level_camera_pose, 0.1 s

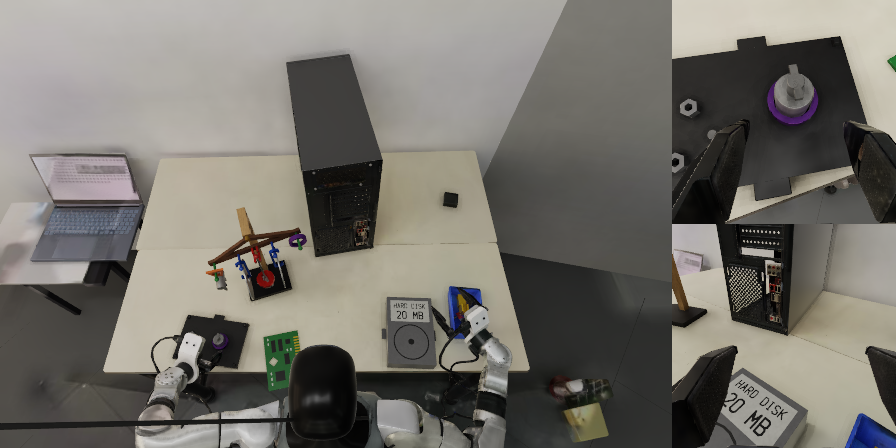R 256 962 365, -53 8 85, 85 -4 53, 81. L -371 1081 280, 23 72 66, 95 -1 -31, 59. Camera 1147, -2 85 53, 100 3 0
R564740341447508585585496553081 L407770320523572566595499469059

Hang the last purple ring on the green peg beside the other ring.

L407771320522572566595499469060
